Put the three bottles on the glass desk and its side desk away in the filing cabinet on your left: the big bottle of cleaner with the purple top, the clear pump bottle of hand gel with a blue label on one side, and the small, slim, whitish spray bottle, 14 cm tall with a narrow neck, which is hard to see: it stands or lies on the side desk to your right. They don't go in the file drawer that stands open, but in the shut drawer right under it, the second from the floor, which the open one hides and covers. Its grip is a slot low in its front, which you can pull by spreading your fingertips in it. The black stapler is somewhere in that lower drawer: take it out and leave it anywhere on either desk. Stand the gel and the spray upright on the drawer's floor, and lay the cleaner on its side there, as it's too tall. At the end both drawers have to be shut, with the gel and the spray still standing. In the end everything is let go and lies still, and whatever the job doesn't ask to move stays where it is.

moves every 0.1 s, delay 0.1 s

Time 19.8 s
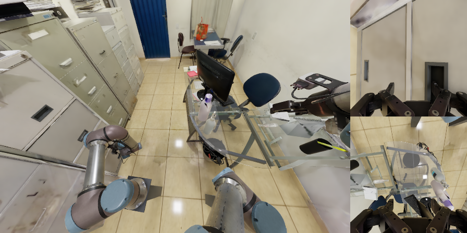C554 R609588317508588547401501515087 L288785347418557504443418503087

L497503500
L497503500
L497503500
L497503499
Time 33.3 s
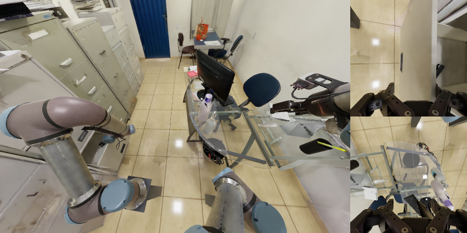C554 R609588317508588547401501515087 L343723353469595501405469504088

L525499500
L526498500
L526498500
L526498500
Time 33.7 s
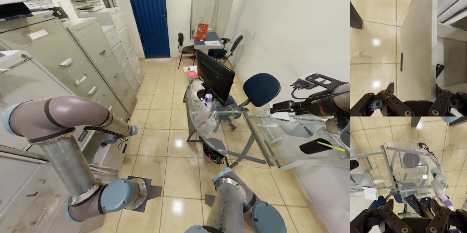C554 R609588317508588547401501515087 L349723353469595501405469504088

L526498501
L526498501
L525499501
L525500501
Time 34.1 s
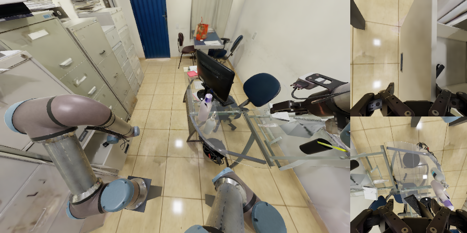C554 R609588317508588547401501515087 L355723352469595501405469504087

L524500501
L525500501
L526500501
L526500500
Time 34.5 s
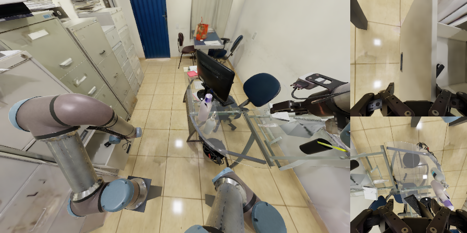C554 R609588317508588547401501515087 L361723352469595501405469504088

L526499500
L527499500
L526498500
L526498500
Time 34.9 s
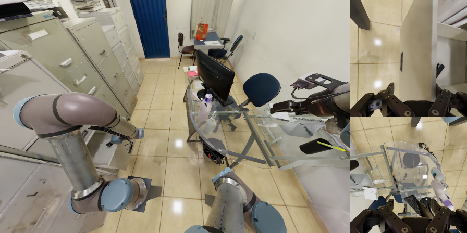C554 R609588317508588547401501515087 L366723352469595501405469504088

L526498500
L525498501
L525499500
L525500500
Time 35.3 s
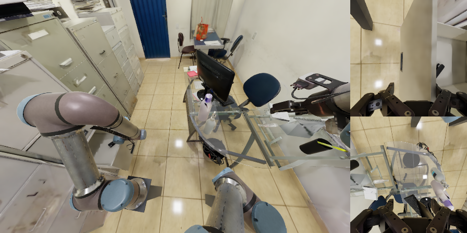C554 R609588317508588547401501515087 L372723352469595501405469504087

L525501500
L526501501
L525500500
L526500500
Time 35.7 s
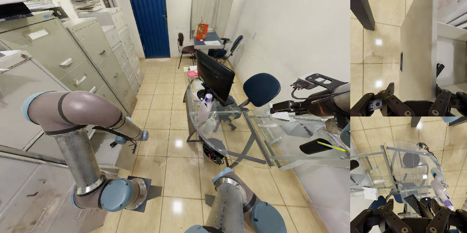C554 R609588317508588547401501515087 L378723352469595501405468504088

L526499500
L526499500
L526498500
L527498500
